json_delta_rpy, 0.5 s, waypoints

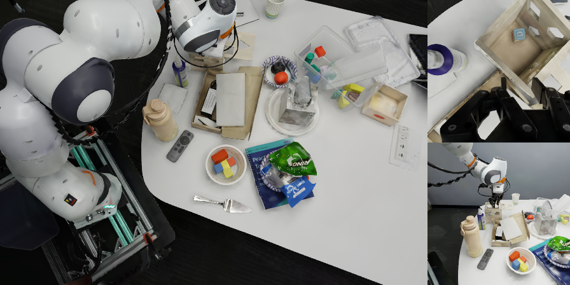R 616 216 180, 8 27 -96, 100 3 9, 42. Camera 280 -306 1076, 15 23 -96, 84 -55 0

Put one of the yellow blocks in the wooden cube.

{"arm": {"position": {"x": -86.2, "y": -192.3, "z": 7.6}, "rotation": {"roll": -10.2, "pitch": 2.9, "yaw": -4.1}}}
